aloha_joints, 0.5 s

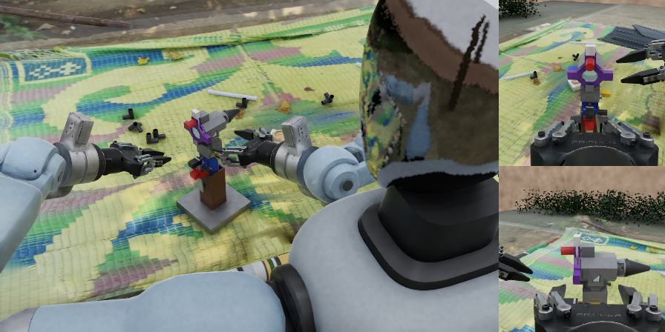R joints 26 55 -71 126 91 2 67, 526 68 259, 86 41 -29, 43 -90 0, 74. L joints -44 -12 79 -100 -71 13 39, 531 199 244, 44 -76 -49, -87 -49 -3, 22. Camera -243 272 883, 71 -24 -66, -32 -95 0
[-0.766, -0.214, 1.378, -1.740, -1.248, 0.227, 0.676, 0.21, 0.445, 0.967, -1.235, 2.192, 1.594, 0.028, 1.162, 0.71]

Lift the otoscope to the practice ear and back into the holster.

[-0.766, -0.214, 1.378, -1.740, -1.248, 0.227, 0.676, 0.21, 0.362, 0.975, -1.265, 2.133, 1.472, 0.066, 1.134, 0.72]
